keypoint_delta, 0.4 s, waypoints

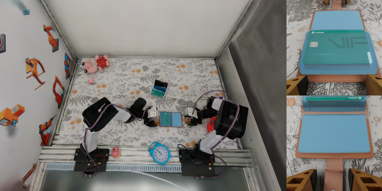R 270 930 335, -67 74 1, 3 2 100, 38. L 84 934 347, 87 50 -3, -3 -1 -100, 66. Camera 946, -1 87 48, 100 1 0

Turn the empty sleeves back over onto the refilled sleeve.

R499502502501501504500501495 L500500500500500495500500504
